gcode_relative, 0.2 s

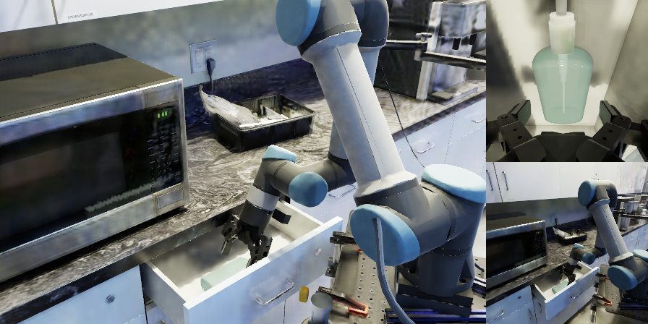R 442 -43 95, 26 42 -87, -85 53 1, 84. Camera 149 851 866, 26 -85 -46, -96 -30 0

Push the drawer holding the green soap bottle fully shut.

G91 G1 X-2.0 Y1.0 Z11.1 A0.0 B0.0 C0.0 S59.6
